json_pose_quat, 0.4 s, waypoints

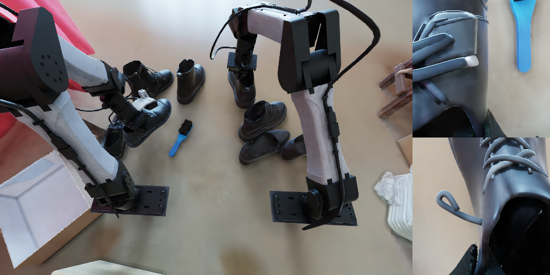R 483 -72 165, 11 3 -99, -10 -99 -4, 7. L 259 280 120, -4 -23 -97, -51 -83 22, 6. Camera -73 9 705, 46 6 -89, 5 -100 -4
{"right": {"position": [0.483, -0.072, 0.165], "rotation": [0.016, -0.997, 0.051, -0.053], "gripper": 0.007}, "left": {"position": [0.259, 0.280, 0.120], "rotation": [0.118, 0.957, -0.263, 0.010], "gripper": 0.006}}

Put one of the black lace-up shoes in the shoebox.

{"right": {"position": [0.484, -0.070, 0.186], "rotation": [0.002, -0.997, -0.012, -0.081], "gripper": 0.000}, "left": {"position": [0.249, 0.290, 0.137], "rotation": [0.121, 0.963, -0.239, 0.018], "gripper": 0.000}}
